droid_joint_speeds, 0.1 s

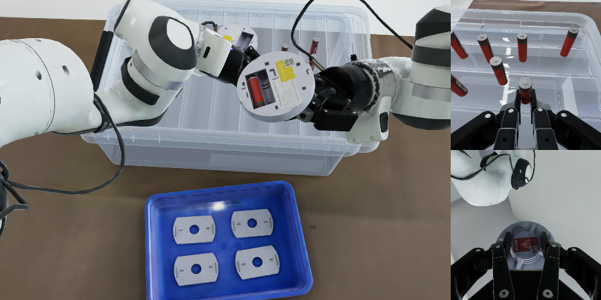R joints 6 2 10 -126 100 60 66, 340 -29 454, -52 73 44, -77 -62 12, 45. L joints -15 16 -20 -108 -67 137 104, 564 -50 201, 5 -81 -58, -100 -6 0, 13. Camera 1 13 910, 50 4 -87, 7 -100 -1

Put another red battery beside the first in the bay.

[0.00, 0.00, 0.00, 0.00, 0.00, 0.00, 0.00, 0.94, 0.00, -0.04, 0.00, 0.02, 0.04, -0.03, -0.09, 1.00]
